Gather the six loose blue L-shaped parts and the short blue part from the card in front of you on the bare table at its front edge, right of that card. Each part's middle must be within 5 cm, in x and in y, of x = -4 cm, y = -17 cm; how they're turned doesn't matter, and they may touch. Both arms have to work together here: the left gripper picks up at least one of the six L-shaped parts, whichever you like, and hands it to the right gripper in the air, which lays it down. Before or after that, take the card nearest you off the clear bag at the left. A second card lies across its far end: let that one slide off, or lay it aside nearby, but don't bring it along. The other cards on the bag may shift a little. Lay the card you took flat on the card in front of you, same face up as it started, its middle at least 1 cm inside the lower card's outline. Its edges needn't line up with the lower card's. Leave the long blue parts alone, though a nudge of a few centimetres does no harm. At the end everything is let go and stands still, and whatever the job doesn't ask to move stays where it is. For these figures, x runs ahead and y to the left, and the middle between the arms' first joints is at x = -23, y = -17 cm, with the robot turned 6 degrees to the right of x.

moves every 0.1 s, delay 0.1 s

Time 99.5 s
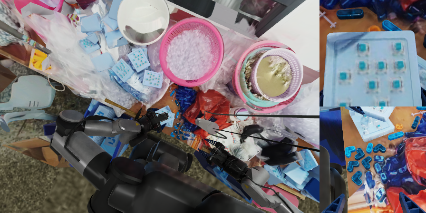C586 R557714211441570540556500583060e631625140 L503737249558576528543501410093e414636238

L505505497
L505505496
L504504496
L503504496
L503504497
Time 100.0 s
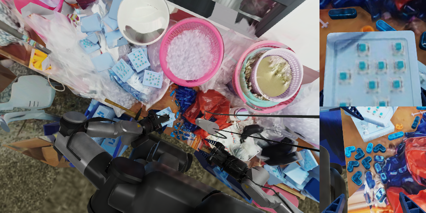C586 R557714211441570540556500583060e631625140 L505739247559576528543501410093e415640236

L503504497
L503504497
L503504497
L502504497
L501504498
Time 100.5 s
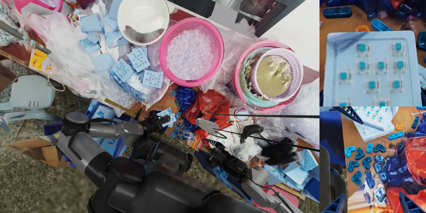C586 R557714211441570540556500583060e631625140 L506740246559576528543500410093e416642236

L501504499
L501504500
L501504499
L501503499
L501503499
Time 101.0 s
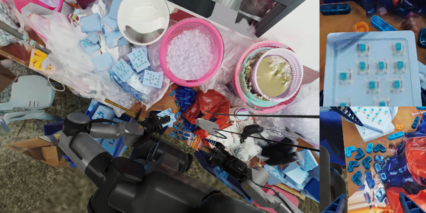C586 R557714211441570540556500583060e631625140 L506742246558576528543501410093e416643235

L502504500
L501503500
L502502501
L502502501
L502501501500500499514
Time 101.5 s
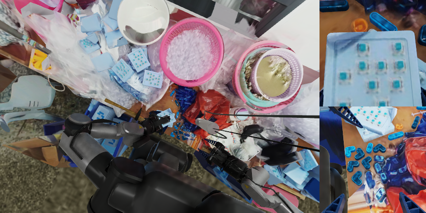C586 R557714211441570540556500583060e631625140 L506744246558576528543501410093e417644235

L501500501500500499509
L501500501500500500508
hold
hold
hold
